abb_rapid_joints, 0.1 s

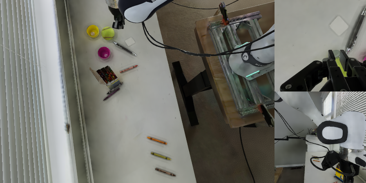R joints -30 21 3 -114 -3 135 5, 540 -279 105, -1 -1 -100, 49 87 -1, 17. Camera 578 153 800, -4 -17 -98, -97 25 0
MoveAbsJ [-30.4,21.0,3.4,-113.7,-2.8,135.4,4.7], vmax, fine, tool0;
g_MoveTo 16.8;

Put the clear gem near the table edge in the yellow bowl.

MoveAbsJ [-29.7,28.6,3.5,-101.5,-2.5,130.9,5.3], vmax, fine, tool0;
g_MoveTo 0.0;
